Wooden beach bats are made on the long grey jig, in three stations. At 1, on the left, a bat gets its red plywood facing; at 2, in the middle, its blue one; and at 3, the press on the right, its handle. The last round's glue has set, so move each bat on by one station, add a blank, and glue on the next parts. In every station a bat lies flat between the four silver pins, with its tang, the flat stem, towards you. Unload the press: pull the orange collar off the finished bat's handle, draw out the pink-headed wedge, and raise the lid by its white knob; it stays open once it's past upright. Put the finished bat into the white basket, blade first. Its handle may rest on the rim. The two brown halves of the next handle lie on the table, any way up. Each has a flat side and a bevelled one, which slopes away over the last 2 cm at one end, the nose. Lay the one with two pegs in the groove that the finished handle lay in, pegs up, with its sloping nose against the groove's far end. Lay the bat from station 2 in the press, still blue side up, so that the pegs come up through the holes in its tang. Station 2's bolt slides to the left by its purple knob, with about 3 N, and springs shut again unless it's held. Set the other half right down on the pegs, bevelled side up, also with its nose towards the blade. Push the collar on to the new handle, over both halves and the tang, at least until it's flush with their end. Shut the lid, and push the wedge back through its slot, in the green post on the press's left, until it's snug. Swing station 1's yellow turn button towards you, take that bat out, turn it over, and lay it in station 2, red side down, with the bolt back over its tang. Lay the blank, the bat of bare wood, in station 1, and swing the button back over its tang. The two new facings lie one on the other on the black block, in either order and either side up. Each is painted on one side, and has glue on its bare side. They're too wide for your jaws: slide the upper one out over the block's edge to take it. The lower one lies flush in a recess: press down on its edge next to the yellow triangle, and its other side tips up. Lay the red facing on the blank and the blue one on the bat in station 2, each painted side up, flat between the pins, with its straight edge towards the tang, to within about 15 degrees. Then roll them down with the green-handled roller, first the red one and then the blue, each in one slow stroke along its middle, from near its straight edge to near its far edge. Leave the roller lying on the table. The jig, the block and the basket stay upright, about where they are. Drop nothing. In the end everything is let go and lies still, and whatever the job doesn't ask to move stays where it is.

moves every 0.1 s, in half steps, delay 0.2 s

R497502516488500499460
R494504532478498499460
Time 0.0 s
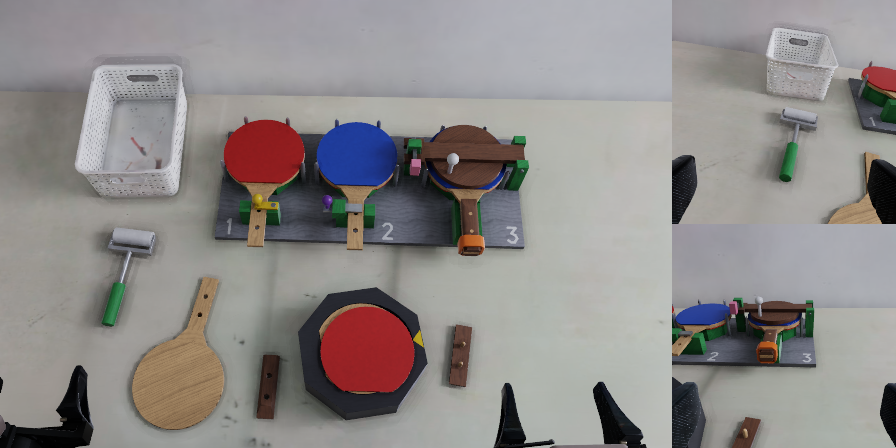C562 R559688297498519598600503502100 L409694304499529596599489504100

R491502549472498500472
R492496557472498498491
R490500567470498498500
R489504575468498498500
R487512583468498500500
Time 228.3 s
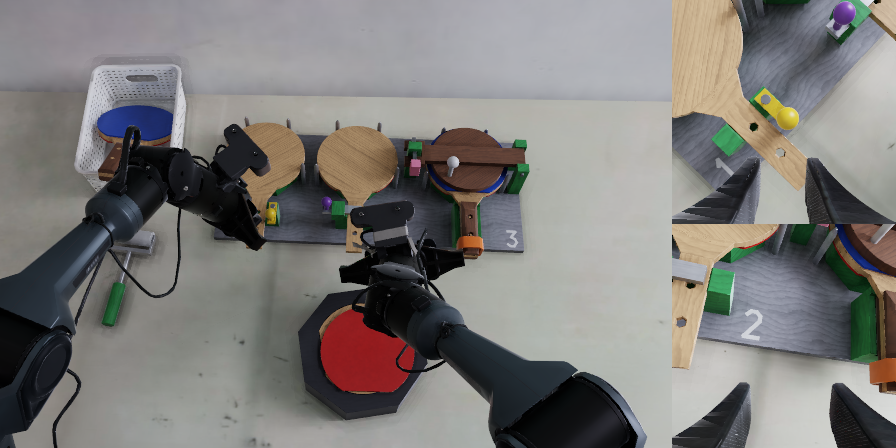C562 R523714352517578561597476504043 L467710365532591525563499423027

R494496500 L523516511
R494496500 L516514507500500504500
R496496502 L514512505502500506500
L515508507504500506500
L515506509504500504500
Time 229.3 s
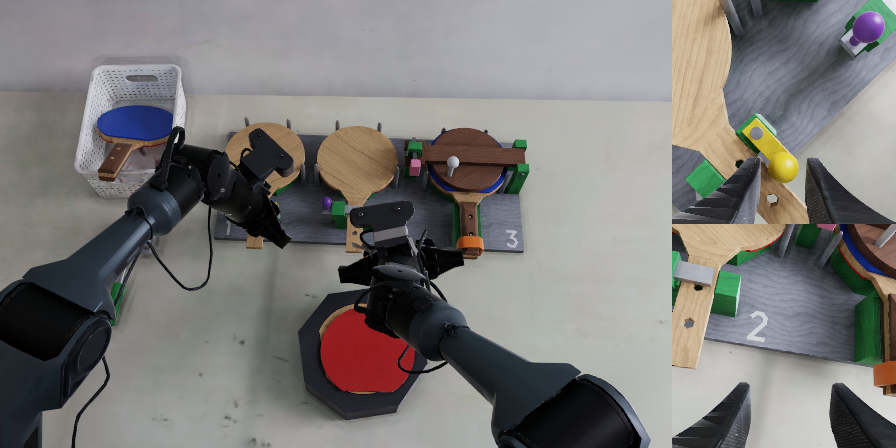C562 R522713352515578561597477505043 L473719369527594522567498426027

L509490507
L508490505
L508490505
L506490504
L504492504
L502494502
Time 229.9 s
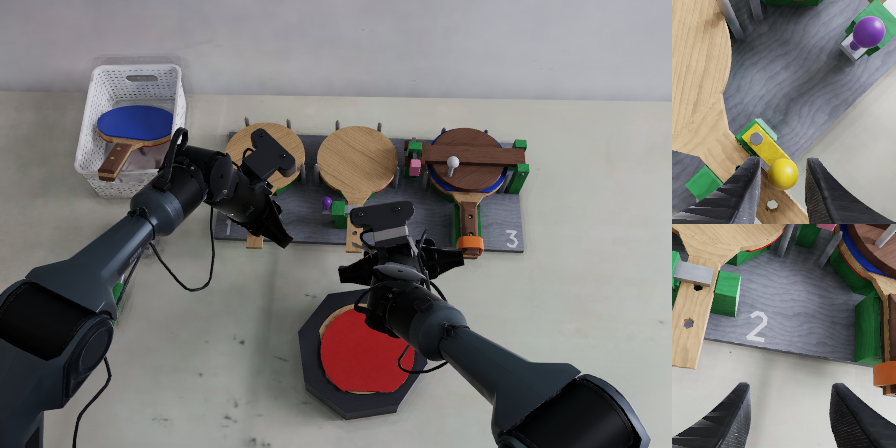C562 R522713352515578561597477505043 L474719369527593523567499426027

L502494502
L500496500
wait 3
L492496505
L483496509
L481496509500498502500
L481496509
L480496507
L478500505
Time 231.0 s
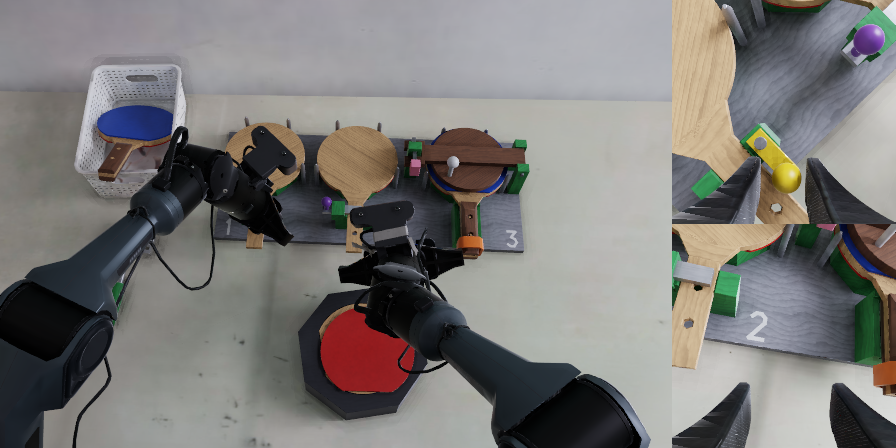C562 R522713352515578561597477505043 L474718370527593525567500425027

L476500506
L473500510
L471500514
L469500520
L474500526
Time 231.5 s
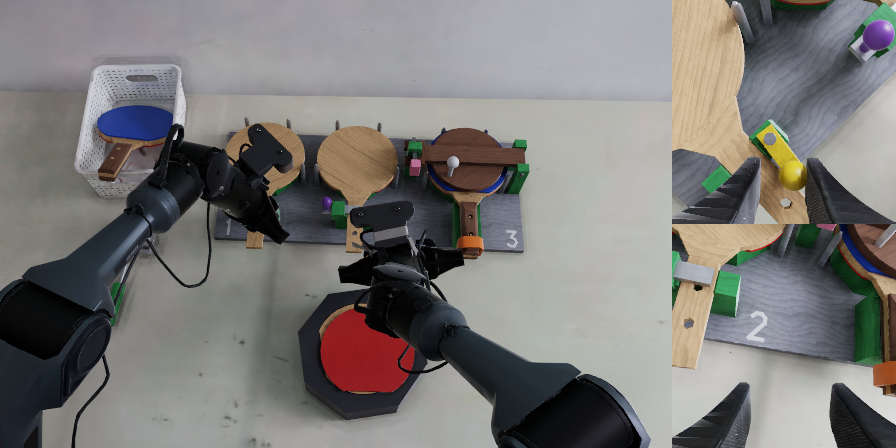C562 R522713352515578561597477505043 L472718371526593524566501425027

L476500530500498496500
L482502527
L485506523
L487508521
L489508517
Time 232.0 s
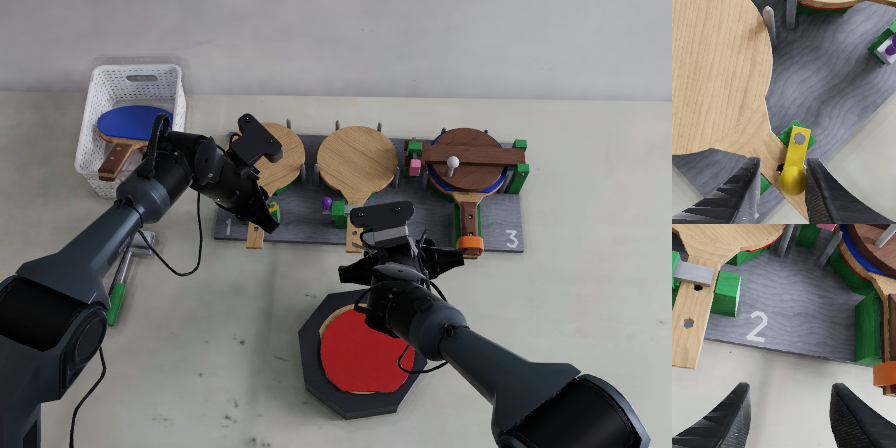C562 R522713352515578561597477505043 L469717375527593525566501425027

L489510511
L488512505
L488514501
L490514501
L490514501
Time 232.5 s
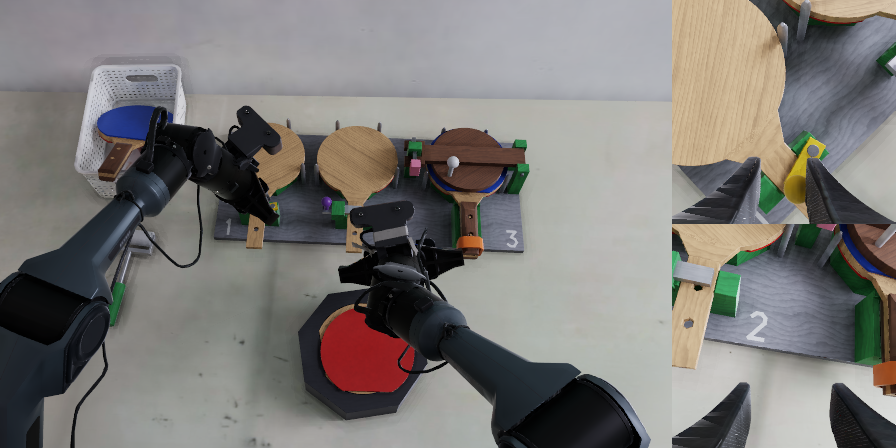C562 R522713352515578561597477505043 L469716377528592526566501425027

L490512499
L492512499
L492512499
L492510499
L492510499
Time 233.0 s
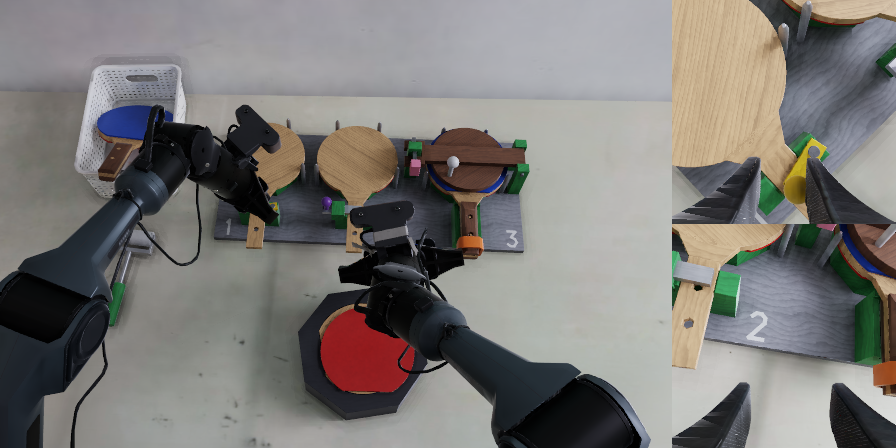C562 R522713352515578561597477505043 L469716378529592525567499425027

L494510498
L494508498
L494508498
L494508498
L494506498
L496506498
L496506498
L496506498
L496506498
L496504498
L496504498
L496504498
L498504498
L498504500
L498504500
L498504500
L498504500
L498504500
L498504500
L498504500
L502504494
L505502490
L507504485
L509504481
L509504481
L509504483
L505504488
L501504492
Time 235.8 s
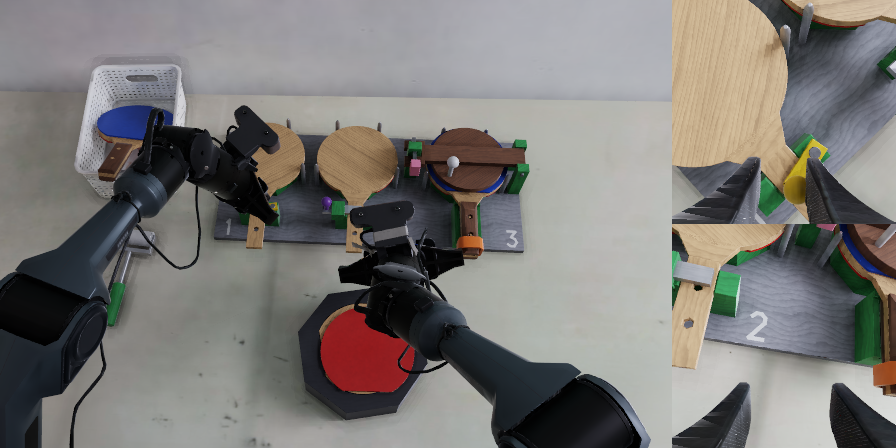C562 R522713352515578561597477505043 L469716378529592527567500426027

L501504492
L500504496
L496504500
L496504500
L496504500
L498504500
L498504498
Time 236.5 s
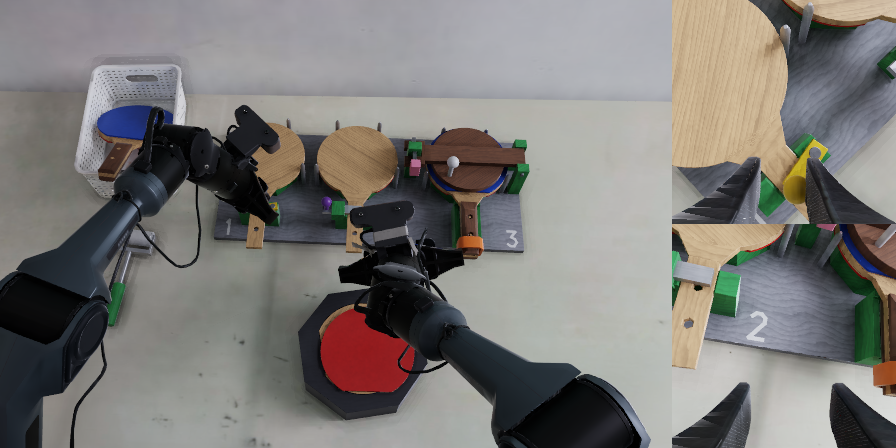C562 R522713352515578561597477505043 L469716378529592526567500426027

L498504498
L498504498
L498504498
L498504498
L498504498
L498504498
L496504498
L496504498
L498504498
L500502496
L503502492
L505502490
L507504485
L509504483
L511504481
L507504484
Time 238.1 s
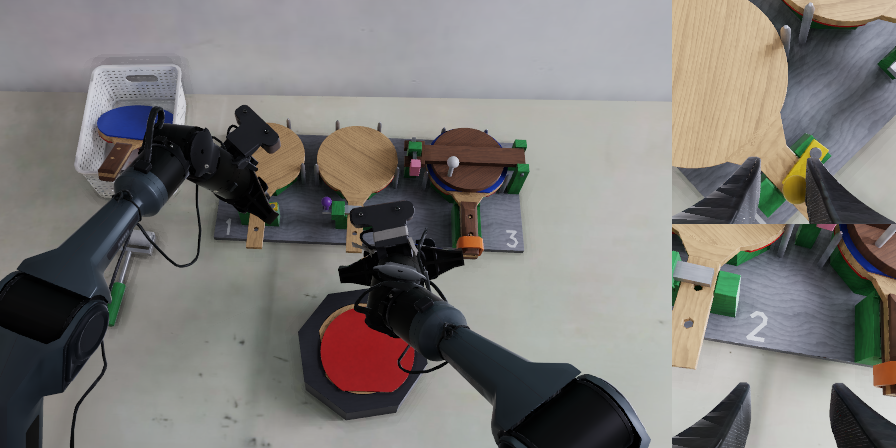C562 R522713352515578561597477505043 L469716378529592526567500426027

L503502490
L516476505
L525460514510500493500
L527460516510502493500
L529460516509502491500
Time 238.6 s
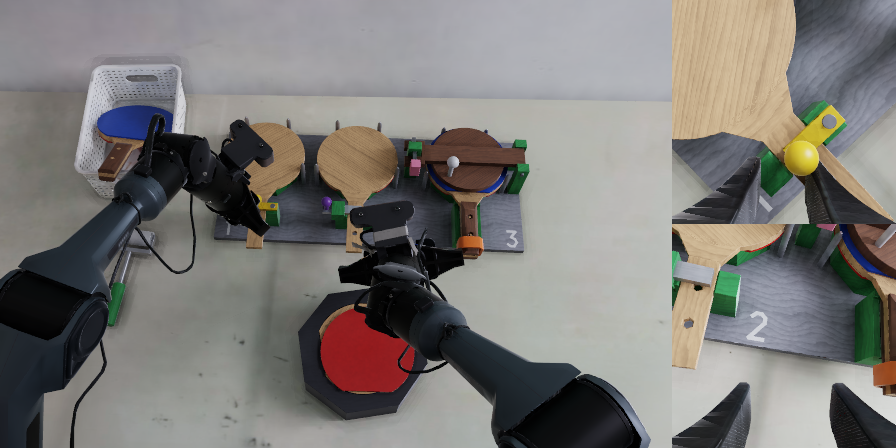C562 R522713352515578561597477505043 L464723375524595521567499426027

L529460516509502491500
L529460516509500491500
L529460516511500491500
L529460516511500491500
L531460516511500491500
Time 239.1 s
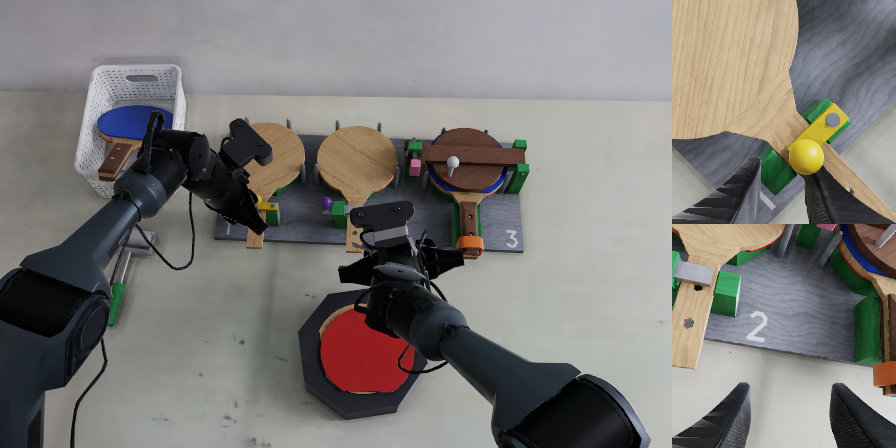C562 R522713352515578561597477505043 L464723375524595519566498425027

L531460516511498491500
L529462514511500491500
L527464514511500491500
L525466514512500493500
L521468515510500493500
L519470515510498493500
L517474513510498493500
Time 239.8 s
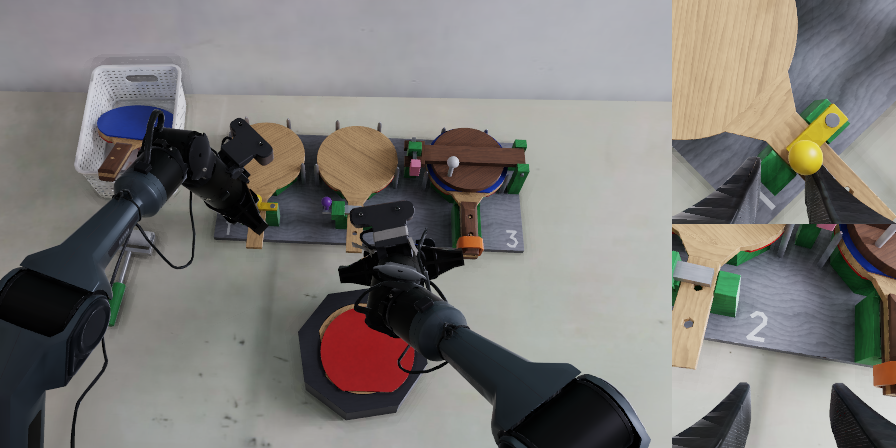C562 R522713352515578561597477505043 L464722375524595519566498425027

L515476513510498493500
L515476513510498493500
L515476513508498493500
L515478513508498495500
L515478511508498495500
L515476513508498493500
L513478513508498493500
L513478513508498495500
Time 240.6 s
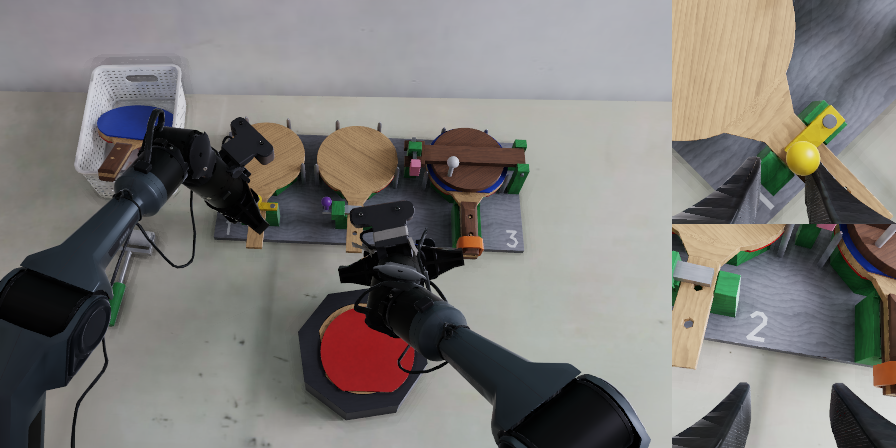C562 R522713352515578561597477505043 L465722375524595519566498425027

L511480513510498495500
L505484512508498495500
L485512491
L474544474483502509500
L478548469481502511500
L484544471483504509500
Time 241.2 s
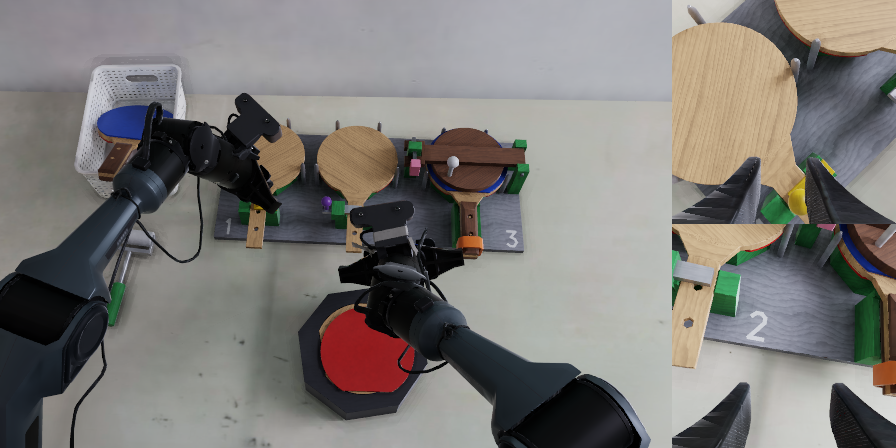C562 R522713352515578561597477505043 L470712381531590532567503426027

L489534479488504507500
L493518488494502504500
L493516490494502504500
L493514490
L495514492
L496512494
L496512494
L496512494
L496510494
L496506498
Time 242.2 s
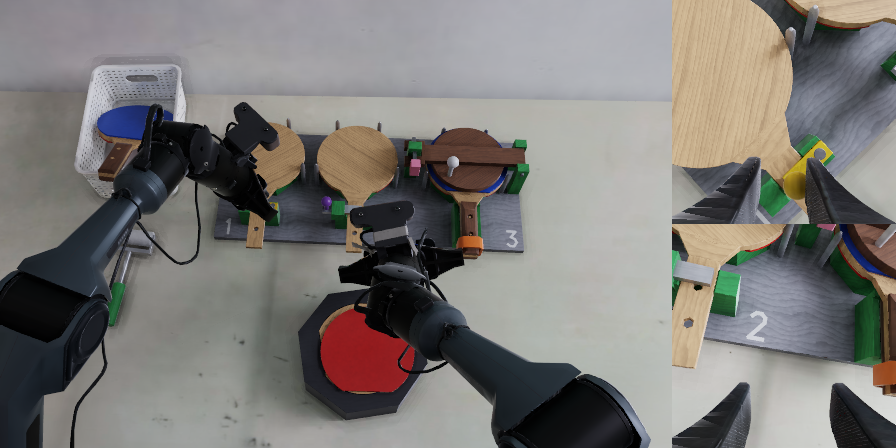C562 R522713352515578561597477505043 L469716378529592526567500426027

L503488510506498498500
L511468519512498493500
L513466519512498493500
L513470517512498493500
L511474513508498495500
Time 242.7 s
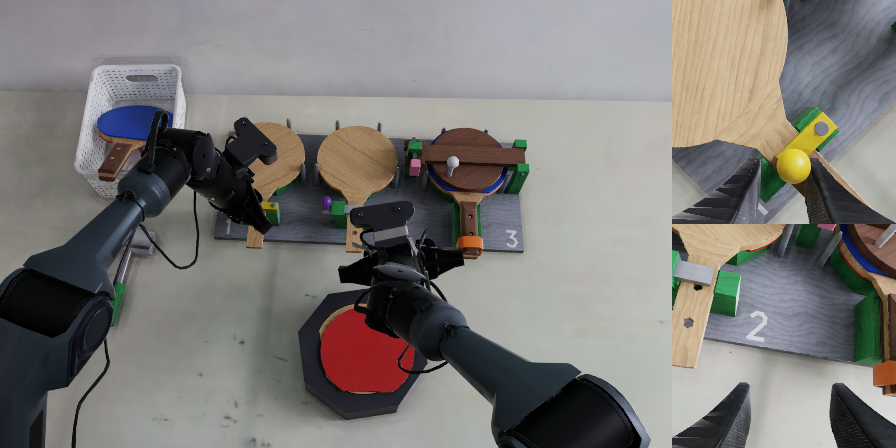C562 R522713352515578561597477505043 L466722375525595519566498425027

L509482509506498496500
L507486508
L504492506
L502496504
hold
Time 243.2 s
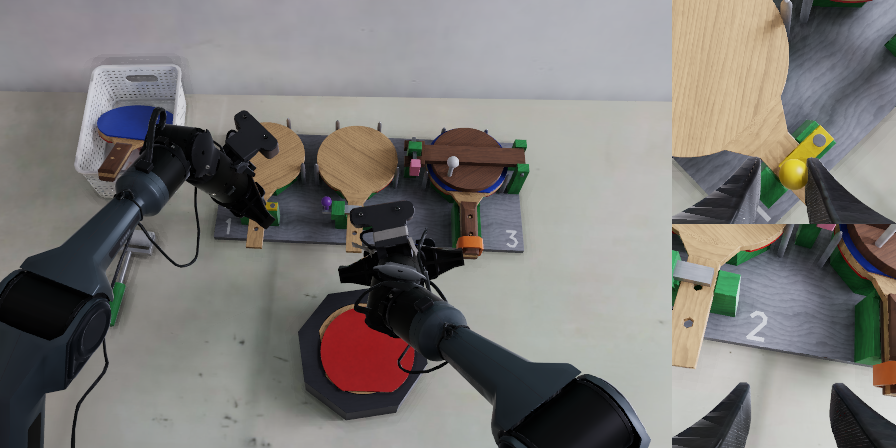C562 R522713352515578561597477505043 L467719377527594523566499425027

hold
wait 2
R501508480488492503460 L499478486502502500500
R501516462478482503460 L498456470504506502500
R502520446470474506470 L507454453512514503500
R500522438466470508490 L514468439516522505500
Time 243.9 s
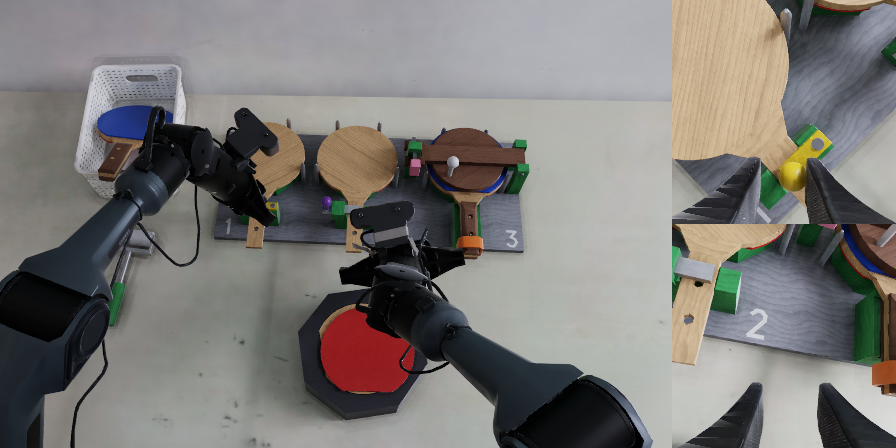C562 R522713352514578561597477507029 L468718377527593524566500425027

R500516436469468510500 L523496426521532509500
R498512436469468512500 L529512418525538512500
R496512442473470514500 L530524416529540512500
R493516448477472514500 L528528416531540512500
R493526462483480513500 L526534416531540510500
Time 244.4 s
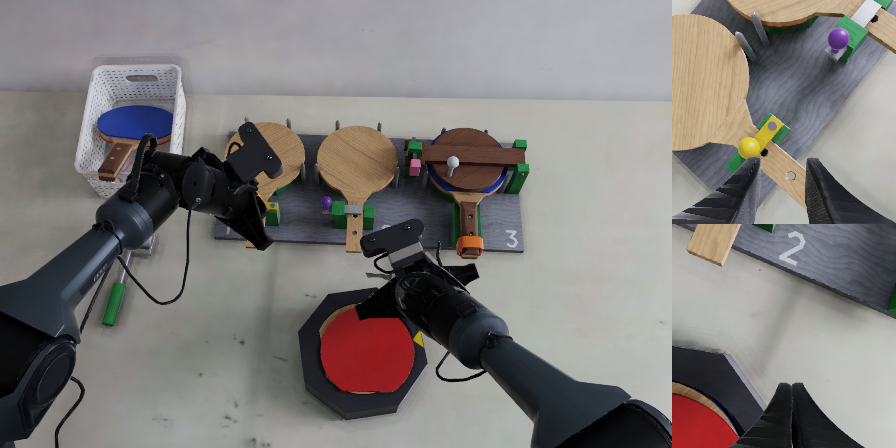C562 R524717339499591542594487532000 L471708366531588535555514418027

R494536474487486511500 L524536416531538510500
R493526488493494509500 L524536412531538510500
R494516496496498506500 L524536408531536510500
R494510500 L522532406531536512500
R496508500 L518528405531534512500
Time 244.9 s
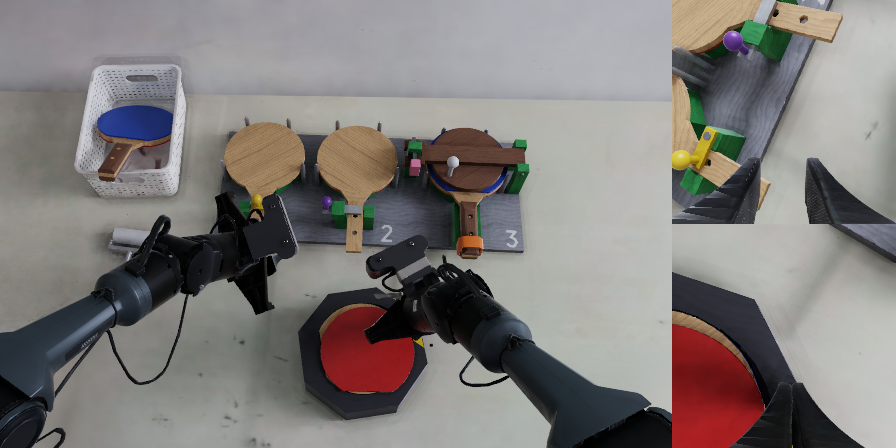C562 R523720332488594532590496544000 L477711351538580547531537412027

R496508500 L509522429521524511500
R496508500 L507520427519524511500
R496508500 L507520419521528513500
R498504500 L503520428517522511500
L503520424519524513500
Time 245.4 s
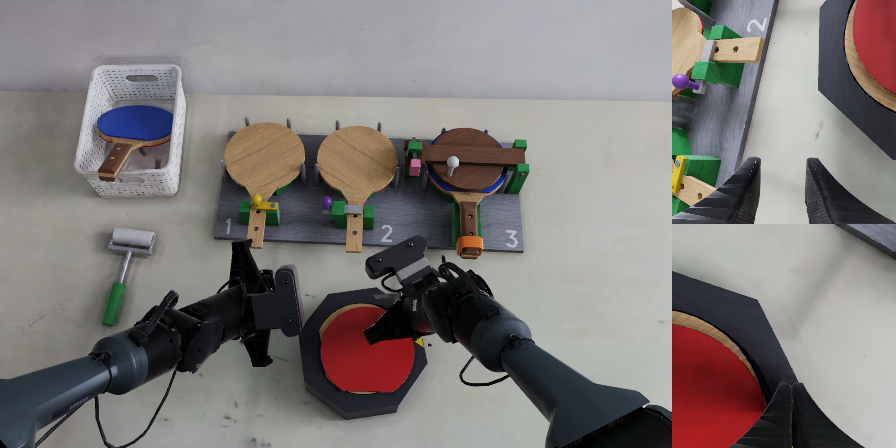C562 R523721332487594531590498544000 L481713337544571555512555418027

L503520418523526513500
L499520430517522511500
L499524428521524511500
L503526424523528513500
L507532417529532514500
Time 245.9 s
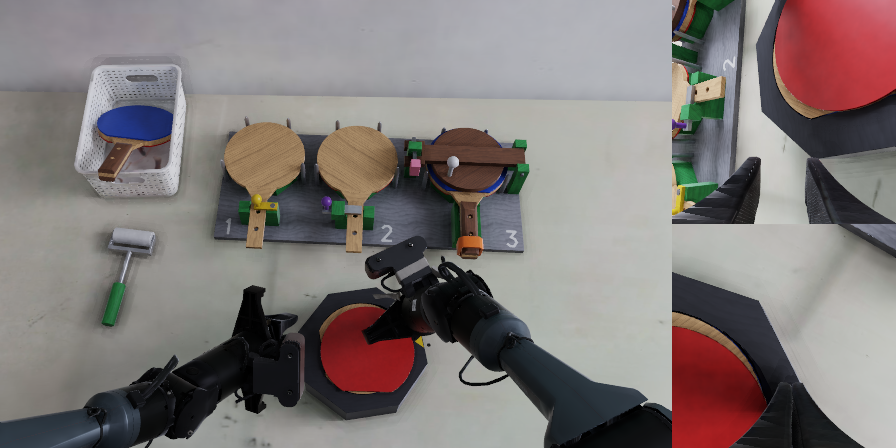C562 R523721332487594531590498544000 L483713323551564558496569427027

L511536419531532516500
L504532446521522513500
L503538456521520515500
L503542458519518515500
L505546458519518515500
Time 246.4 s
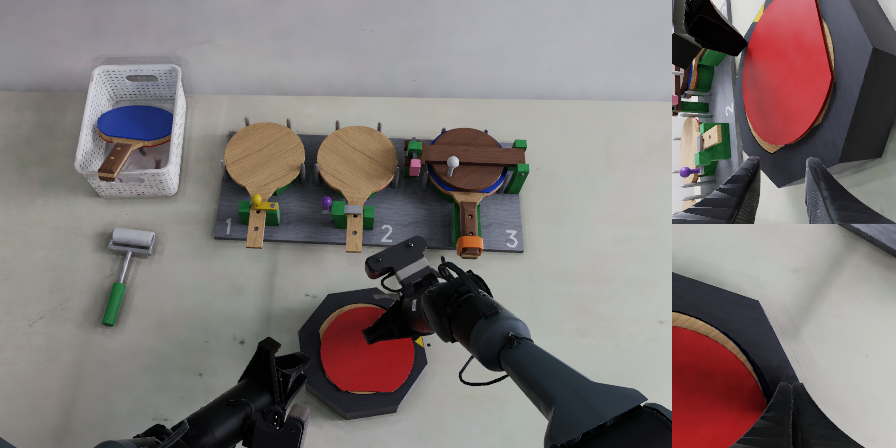C562 R523721332487594531590498544000 L487715310559554560481581445027

L498538468513514513500
L494536474511512513500
L492536476509510513500
L494538474509510513500
L492536474509510513500
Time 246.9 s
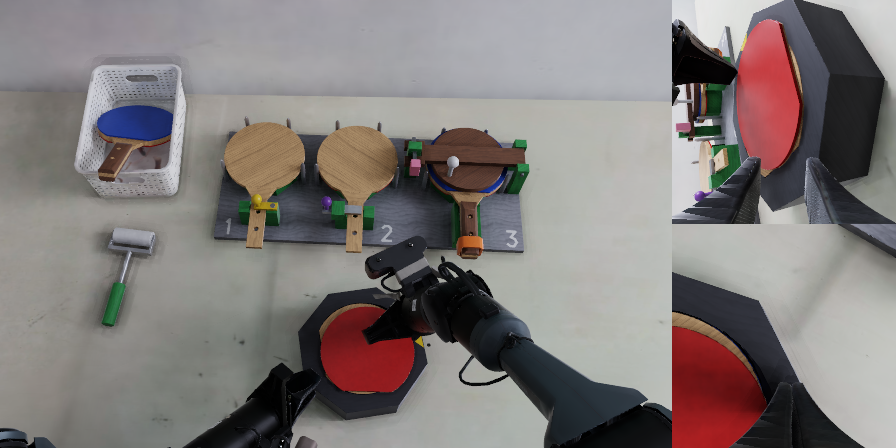C562 R523721332487594531590498544000 L491718306563548560474587458027

L490534477507510512500
L491534479507508512500
L491536479507508512500
L491532481505508512500
L485528485503504512500
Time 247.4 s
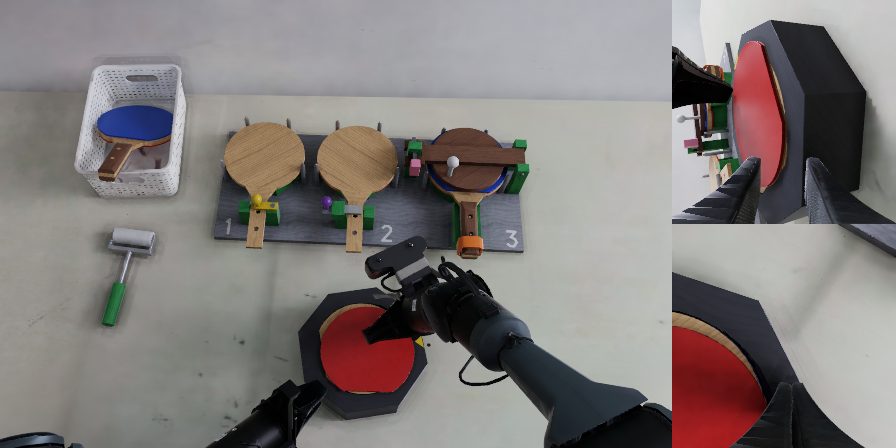C562 R523721332487594531590498544000 L493720302566545560471589465027

L483526489499502512500
L481528491499502512500
L481528491499502512500
L481528491497502512500
L485522493499502510500
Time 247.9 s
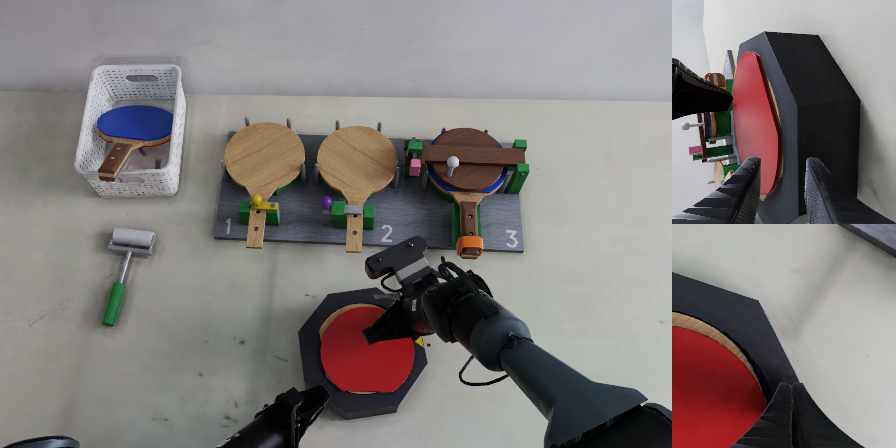C562 R523721332487594531590498544000 L493721301567544560470590468027

L490514495498502506500
L494510496
L498506498
hold
hold
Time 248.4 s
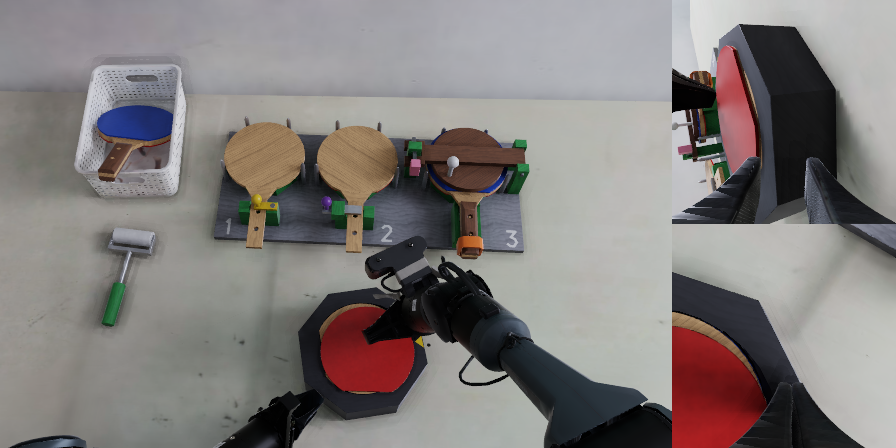C562 R523721332487594531590498544000 L491723301565547560466588468027

hold
hold
hold
hold
hold
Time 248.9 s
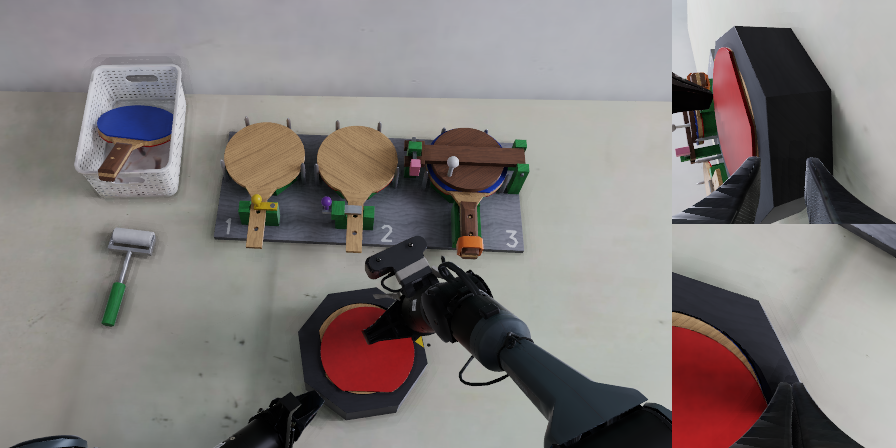C562 R523721332487594531590498544000 L491724300565547559465588468027

R500506500 L502500504
R498510502 L507500508500496500500
R496514502 L509500511
R496514502500498502500 L513500513
R492508499 L513498517
R490506495 L513496519502494498500
R487506489 L511496515
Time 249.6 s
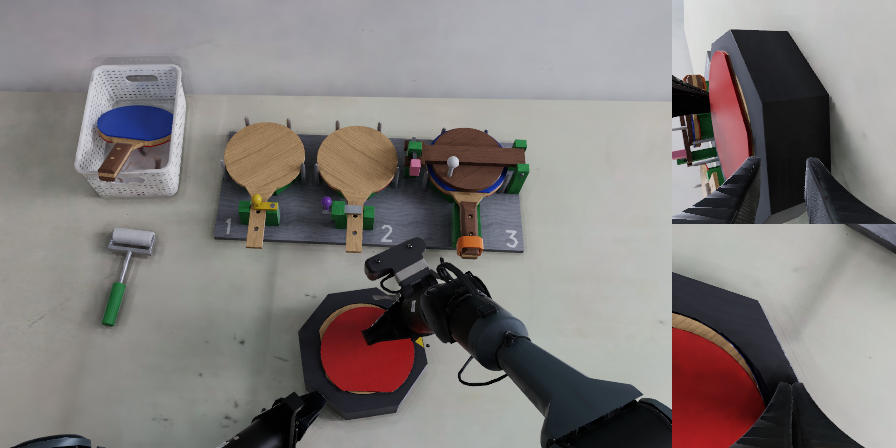C562 R522723332487594531590498544000 L492725301565548559464588467027

R483504485498498502500 L509496509
R476506478 L505496508
R472506470 L503494508
R470504466 L503494508
R474506466496500502500 L504494506
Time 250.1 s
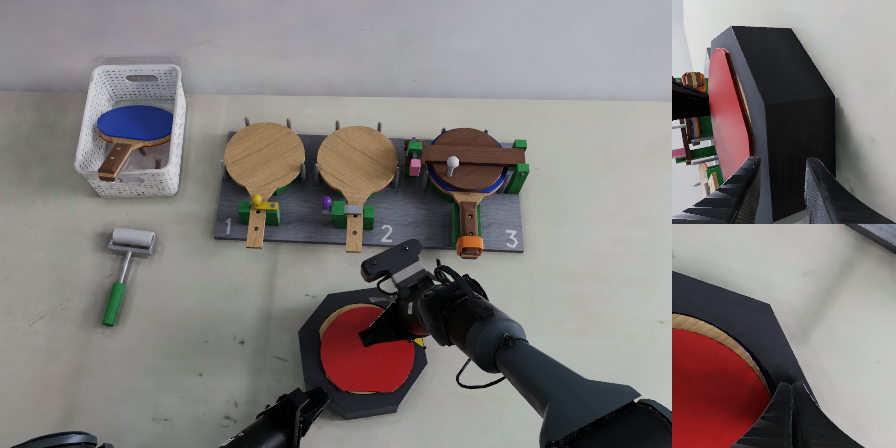C562 R520723332485594532589499545000 L493725302564548560465588467027

R478502473 L502494506
R485498483 L502496504
R485496485
R483496483
R481498481
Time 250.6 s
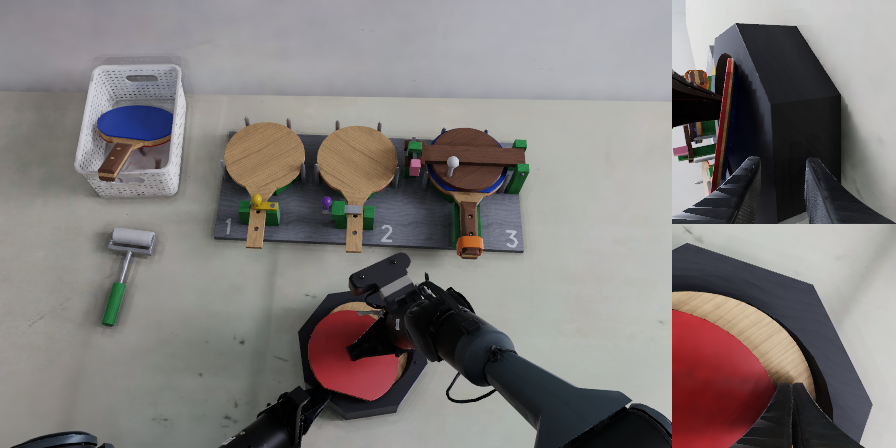C562 R517724327485594530590501544000 L493724303564548561466588467027

R481498479498498500500
R483500479
R487502483
R491502485
R495504486
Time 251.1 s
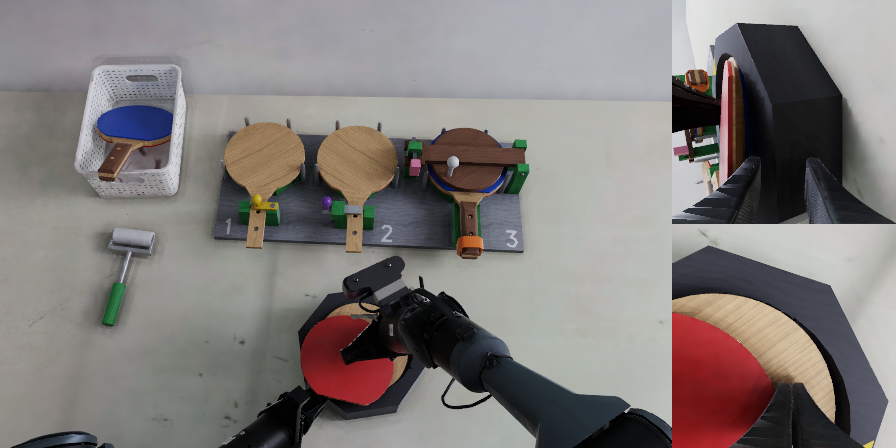C562 R514723326484594531590501544000 L493724303564547561466588467027

R497504488
R497504488
R497504488
R499504490
R503504492
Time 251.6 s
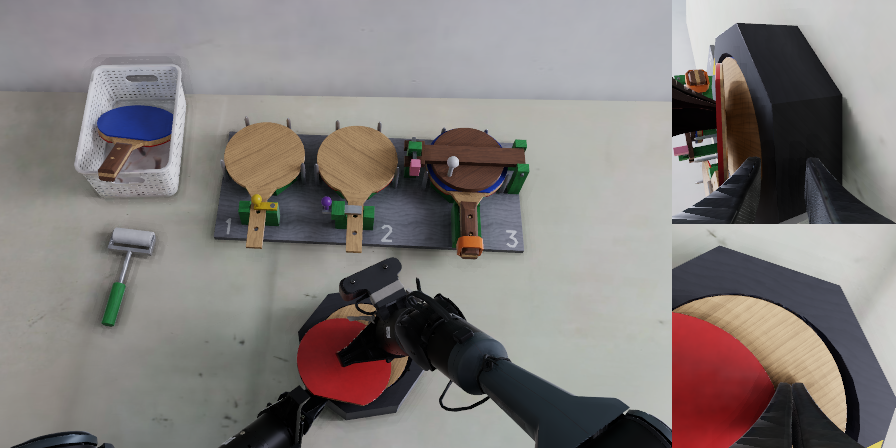C562 R513723325483594531589501545000 L493724303564547561466588467027

R504504494
R504504496
R504502498
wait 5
R510484503500498498500 L480490507502516500500
R516470507 L463482512502526500500
R515468507502496498500 L462480509502528500500
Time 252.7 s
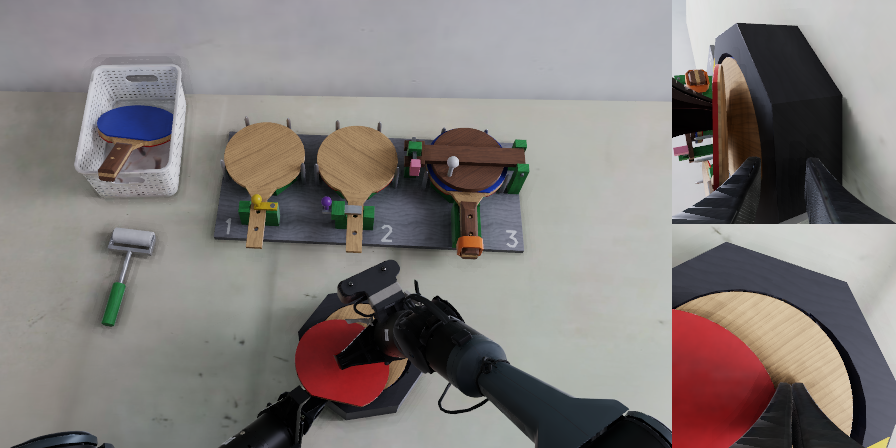C562 R513723324483594530589501545000 L493724303564548561466588467027

R513468519506496502500 L466492500500528500500
R508468530510496503500 L472502498500524500500
R506470532512496503500 L472508496500522500500
R504472530512498505500 L476510494498520500500
R500474530512498505500 L481510491498514500500
